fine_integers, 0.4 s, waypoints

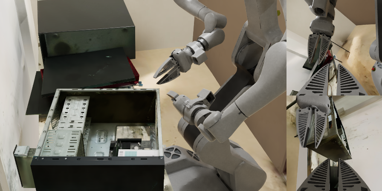R 231 -42 151, 92 27 -27, 34 -24 91, 24. L 205 31 103, -5 -96 -27, -52 26 -82, 25. Base. Camera 823 1159 978, -33 -76 -56, -92 40 0
23140,-4167,15140,15524,14817,14401,2380,20510,3104,10335,5675,-21791,16270,2505,0,0,0

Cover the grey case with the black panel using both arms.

22651,-19324,13605,17067,12530,11683,2607,20437,-6378,9702,4821,-20612,20592,2629,11,20,-3
